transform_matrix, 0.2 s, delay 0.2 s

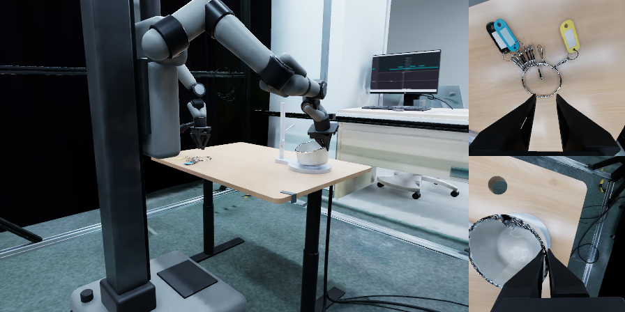R 554 -276 92, 42 3 -91, 26 -96 9, 7. L 322 221 55, -1 -5 -100, 19 98 -5, 34. Camera -503 -929 316, 65 73 -21, 75 -67 0
right matrix: 0.870 0.257 0.420 0.554 0.271 -0.962 0.025 -0.276 0.411 0.092 -0.907 0.092; gripper: 0.007
left matrix: -0.982 0.191 -0.006 0.322 0.191 0.980 -0.048 0.221 -0.003 -0.048 -0.999 0.055; gripper: 0.034

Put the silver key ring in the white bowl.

right matrix: 0.867 0.271 0.418 0.555 0.275 -0.960 0.053 -0.269 0.415 0.069 -0.907 0.092; gripper: 0.000
left matrix: -0.961 0.278 0.002 0.324 0.278 0.960 -0.024 0.237 -0.009 -0.022 -1.000 0.047; gripper: 0.036
